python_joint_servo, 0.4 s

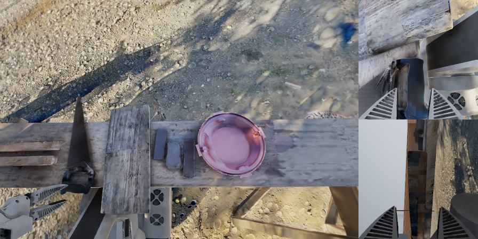R joints -130 3 3 -66 73 -6 70, 218 -141 18, 97 23 -1, -1 0 -100, 71. L joints 87 68 51 -153 29 60 -38, 323 102 72, 41 -28 -87, -89 6 -44, 53. Camera 329 -384 746, 42 4 -90, 1 -100 -4
right.servo_j([-2.267, 0.054, 0.051, -1.149, 1.279, -0.102, 1.229])
right.gripper.move(0.071)
left.servo_j([1.517, 1.183, 0.895, -2.668, 0.514, 1.047, -0.671])
left.gripper.move(0.053)

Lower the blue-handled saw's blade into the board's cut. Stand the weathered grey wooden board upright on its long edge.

right.servo_j([-2.241, 0.062, 0.046, -1.179, 1.280, -0.112, 1.174])
right.gripper.move(0.066)
left.servo_j([1.487, 1.127, 0.924, -2.574, 0.525, 0.993, -0.677])
left.gripper.move(0.052)
